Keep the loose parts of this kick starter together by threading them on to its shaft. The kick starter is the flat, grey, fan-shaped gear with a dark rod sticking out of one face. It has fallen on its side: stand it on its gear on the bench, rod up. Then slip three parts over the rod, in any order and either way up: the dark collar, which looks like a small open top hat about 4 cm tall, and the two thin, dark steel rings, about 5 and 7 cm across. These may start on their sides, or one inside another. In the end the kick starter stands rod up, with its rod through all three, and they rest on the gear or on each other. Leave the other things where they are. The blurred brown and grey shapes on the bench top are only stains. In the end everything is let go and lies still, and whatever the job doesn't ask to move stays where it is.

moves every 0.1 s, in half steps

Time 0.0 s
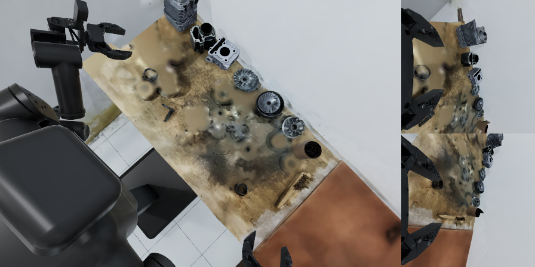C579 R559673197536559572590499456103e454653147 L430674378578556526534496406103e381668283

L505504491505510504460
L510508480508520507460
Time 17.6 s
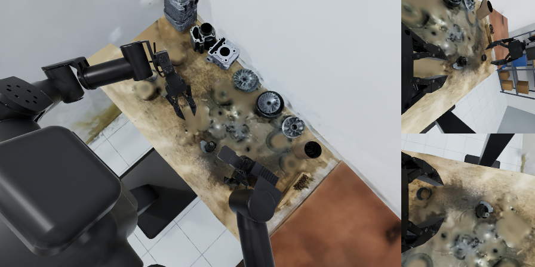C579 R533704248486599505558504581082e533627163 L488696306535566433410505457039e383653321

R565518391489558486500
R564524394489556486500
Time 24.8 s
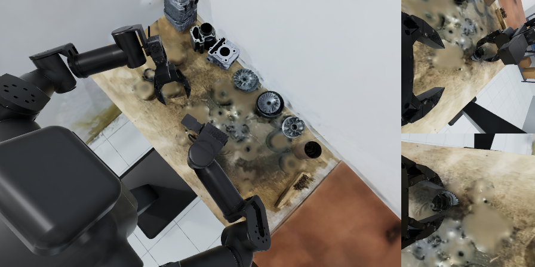C579 R508715277499600499558502581070e530640203 L473700324521582447403510477099e379644328

R518406494 L415516619539524508506e475440542
R531424478 L415516619539524508500e474440538
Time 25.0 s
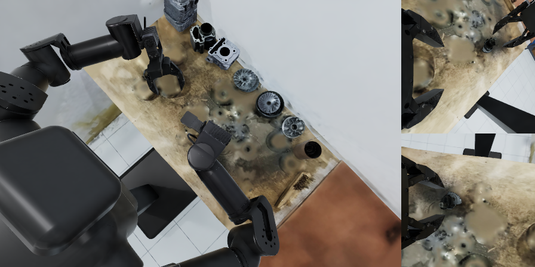C579 R510706275499600499558501582070e533635202 L465702335515589457401510487102e376639332

R558450444 L414516623542524508500
R579464423 L414516620542524508500
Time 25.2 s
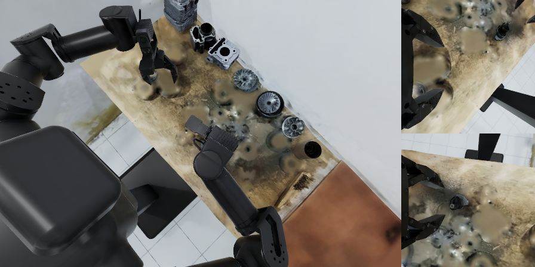C579 R516701269500600500557501582070e536631194 L456704347509595469400509499102e374634334

R590480404 L416520616539522508500
R589490400e513450373 L417522615536522507500
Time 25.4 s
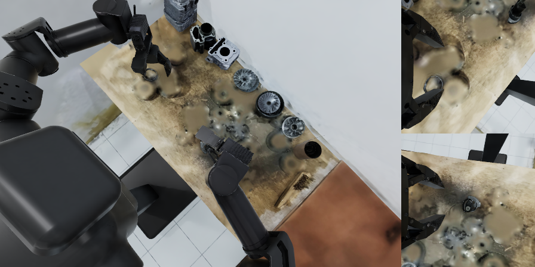C579 R523700262500600500557500582070e538628185 L450706356505598479400507506102e372632336

R591494399e502444376 L423530603533520507500
R595490401 L432538591529518505500
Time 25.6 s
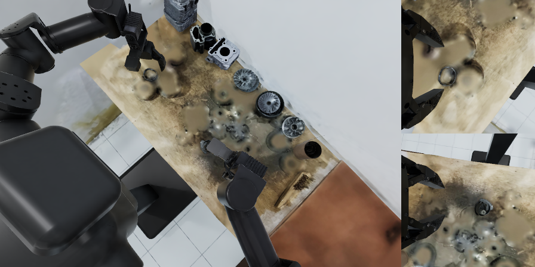C579 R534699250499600500557500582070e538621170 L440710369502600494401503517102e371629337

R594492399 L456542554518512504500
R594492396 L478540527508504504500
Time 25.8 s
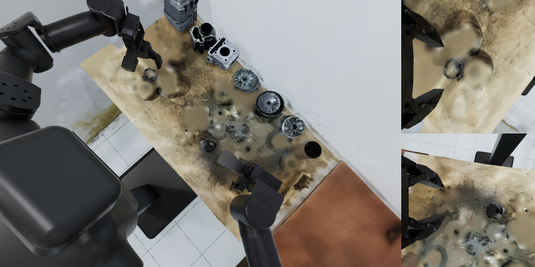C579 R542698240499600500556500583070e536615159 L436714374500600500402500520102e371629337

R592492400 L495524506
R589492405 L500508500
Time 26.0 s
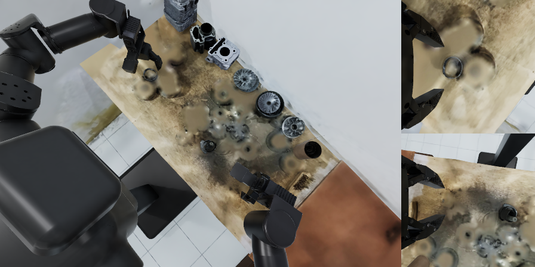C579 R551697231499600500557500582070e534608152 L436716374499600500402499521102e371629337

R567494427
R548496447
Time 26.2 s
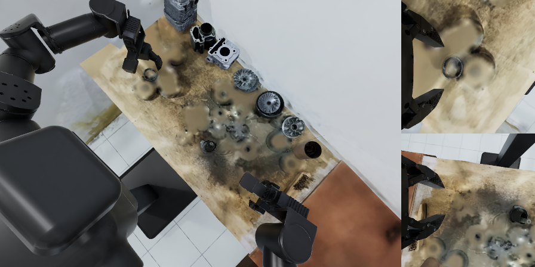C579 R557697225500600500557500582070e533605148 L436717374499600500402499521102e371629337

R522500476
R510500490
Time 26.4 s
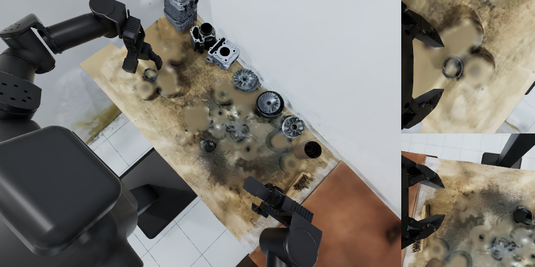C579 R559696222500600500558500582070e532603147 L436717374499600500402499521102e371629337

hold
hold
L495516484
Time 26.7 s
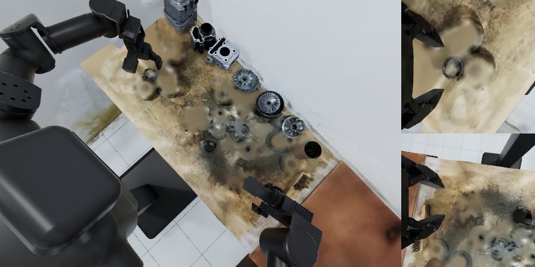C579 R559696222500600500557500582070e532603147 L436716375500600500402499521102e371629337

L489534466
L485552468
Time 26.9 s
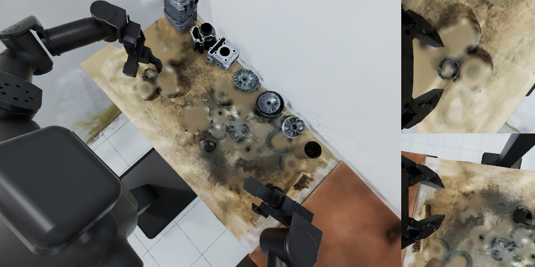C579 R559696222500600500558500582070e532603147 L435720372500600501402500521102e369630335

L489560483
L501550492
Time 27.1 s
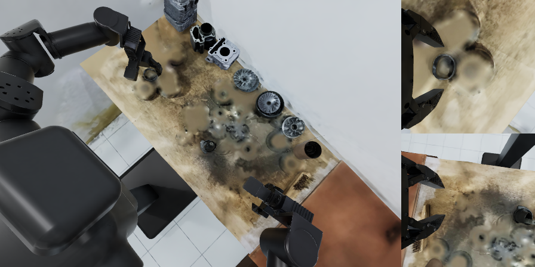C579 R559696222500600500558500582070e532603147 L434726371500600501402499521102e370632335

L506536495
L507512499499498498474
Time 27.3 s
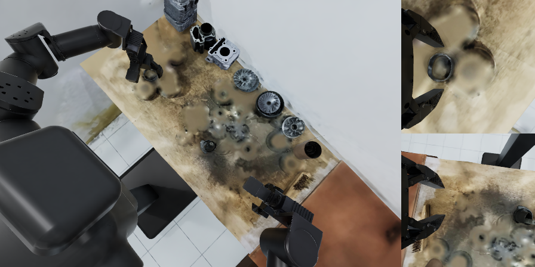C579 R559696222500600500558500582070e532603147 L435729371499600501402499521101e372634334

L504496499499498498474
L502494499500500500460
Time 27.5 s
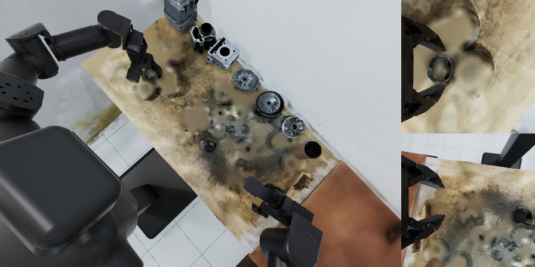C579 R559696222500600500558500582070e532603147 L435729370500600500402500520087e372634334

L497498500501500502460
L497498500500500500471
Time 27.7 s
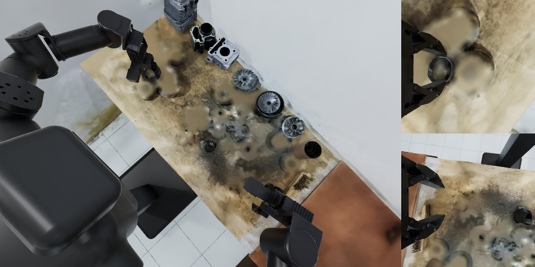C579 R559696222500600500558500582070e532603147 L435728370500600500402500520068e372633334

L497500500500500500479
L497500500500500500479
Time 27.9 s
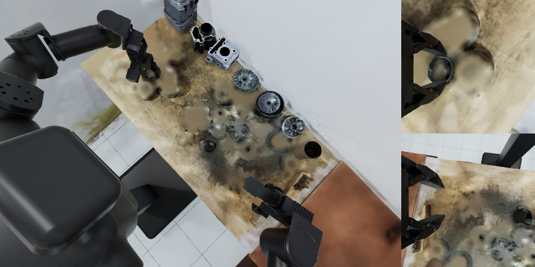C579 R559696222500600500558500582070e532603147 L435728370500600501402500520068e371633334

L497500500500500500479
hold
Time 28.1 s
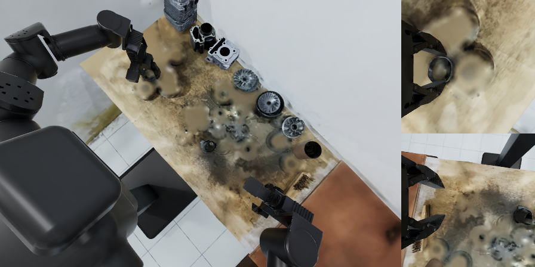C579 R559696222500600500558500582070e532603147 L435728370500600501402500520068e371633334

hold
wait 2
L502476499
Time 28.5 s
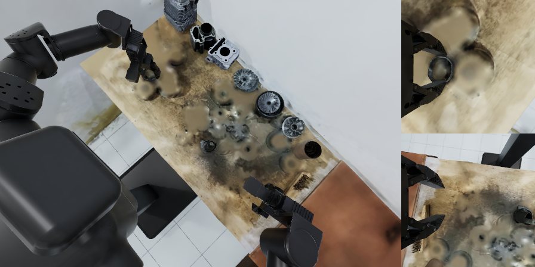C579 R559696222500600500558500582070e532603147 L435727370500600500402500520068e371633334

L503452498
L524432476
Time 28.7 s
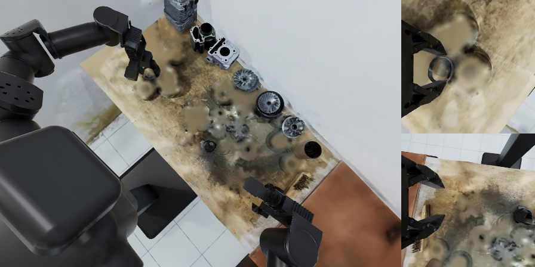C579 R559696222500600500558500582070e532603147 L436722369500600500402500520068e369631335

L546422452
L573440421
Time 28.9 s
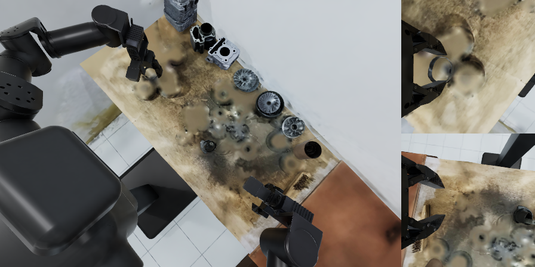C579 R559696222500600500558500582070e532603147 L442714364499600501402499519068e369631334

L585458408
L599476393
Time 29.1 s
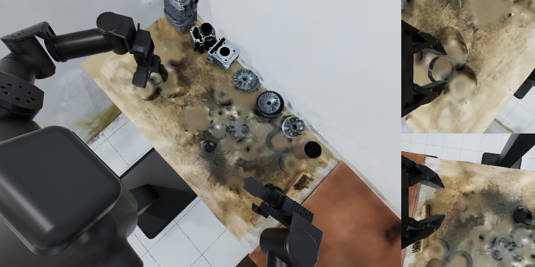C579 R559696222500600500558500582070e532603147 L450711355499600501402499519068e371634333

L602486390
L605488390
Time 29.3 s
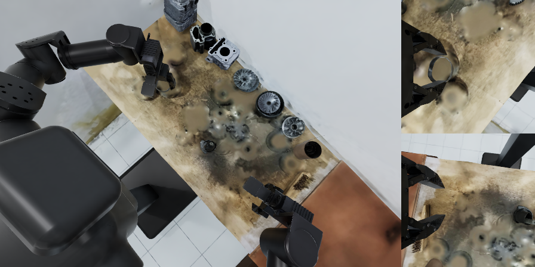C579 R559696222500600500558500582070e532603147 L459709344499600501402498519068e377640331

L606486389
L606484389
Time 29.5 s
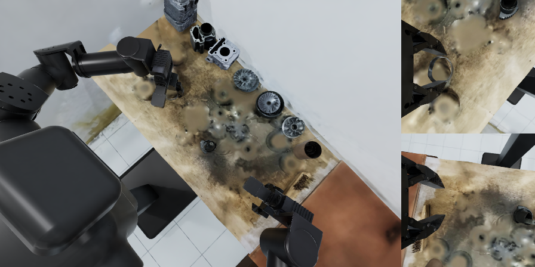C579 R559696222500600500558500582070e532603147 L469708334499600501402498519068e385645329

L606484389e593528486
L605484390e599516487
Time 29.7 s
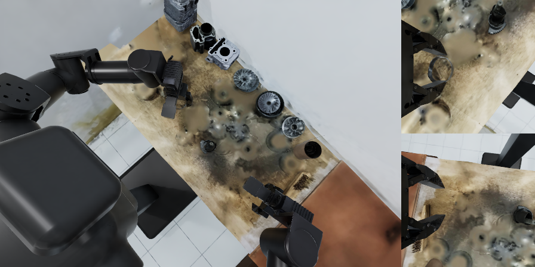C579 R559696222500600500558500582070e532603147 L479708323499600500402499519068e394648327

L602482397
L606484395
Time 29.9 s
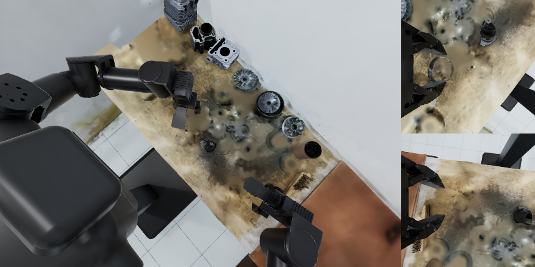C579 R559696222500600500558500582070e532603147 L489706313499600501402499519068e404650324

L605488390
L600492394e609492468
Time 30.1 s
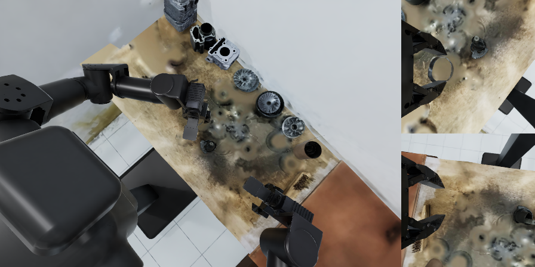C579 R559696222500600500558500582070e532603147 L499706303499600500402499519068e414652319

L595494398e606478470
L574492429
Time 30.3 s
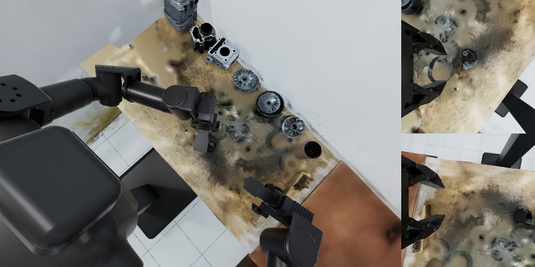C579 R559696222500600500558500582070e532603147 L507706294499600500402499520068e424650316

L555494447
L528498473
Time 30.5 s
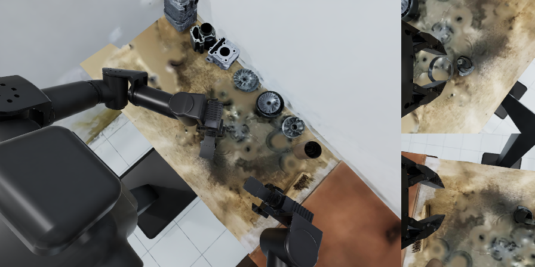C579 R559696222500600500558500582070e532603147 L511706289500600500402500520068e428649314

L510498490e515486506
Le507488512
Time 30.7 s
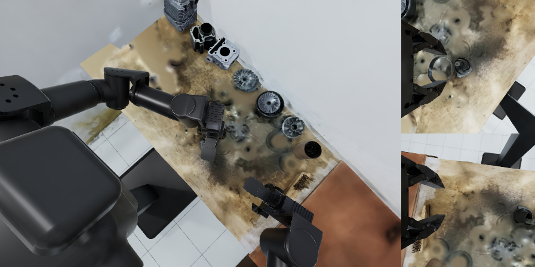C579 R559696222500600500558500582070e532603147 L512706288500600500402500520068e429648314

L502496506
hold
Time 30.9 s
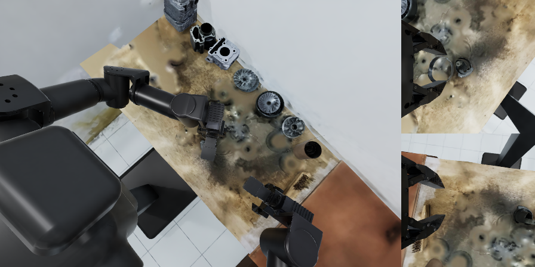C579 R559696222500600500558500582070e532603147 L512705289500600500402500520068e430648315

hold
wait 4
L494504477
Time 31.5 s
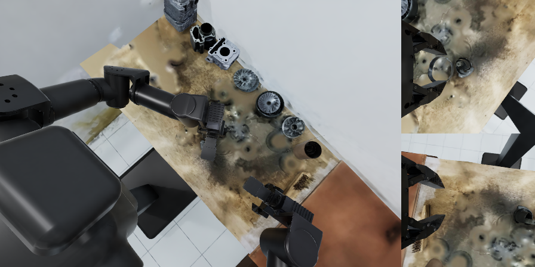C579 R559696222500600500558500582070e532603147 L512705288500600501402500520068e430648314

L490506455
L484522441
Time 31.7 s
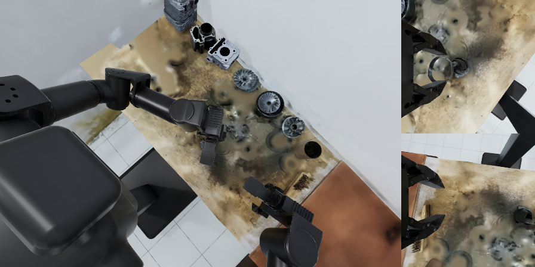C579 R559696222500600500558500582070e532603147 L511705285500600501402500520068e430649313

L484536441e506498495
L489552463e508490507
